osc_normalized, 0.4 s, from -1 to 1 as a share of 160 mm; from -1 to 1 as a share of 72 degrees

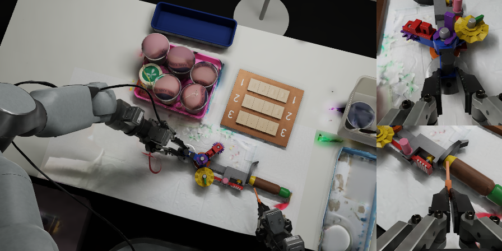R 258 -126 67, 57 35 -74, 52 -85 1, 6. L 348 111 44, -10 -75 -66, -99 13 0, 17. Camera 142 42 1317, 22 6 -97, 26 -97 0

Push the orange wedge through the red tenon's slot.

[0.260, 0.525, 0.051, 0.014, -0.008, 0.245, 1.00, 0.000, 0.000, 0.000, 0.000, 0.000, 0.000, 1.00]
